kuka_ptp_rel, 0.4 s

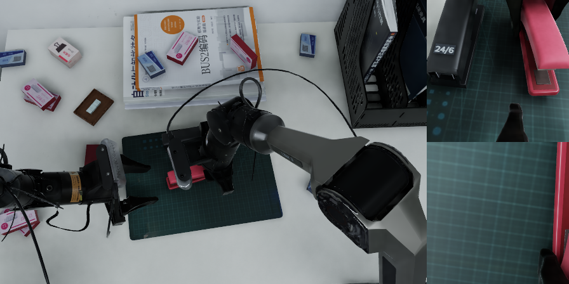R joints 42 118 -74 11 47 -73, 277 -15 20, -5 16 -99, 97 26 0, 25. L joints -2 108 -27 84 -56 -19, 244 105 47, 21 -81 -54, -97 -25 0, 57. Camera -3 -10 854, 38 -2 -93, -3 -100 0

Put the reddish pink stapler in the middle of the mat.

R: PTP_REL {A1 -0.05, A2 0.28, A3 -0.40, A4 0.00, A5 0.51, A6 0.27}
R: GRIP(53.1)
L: GRIP(56.3)
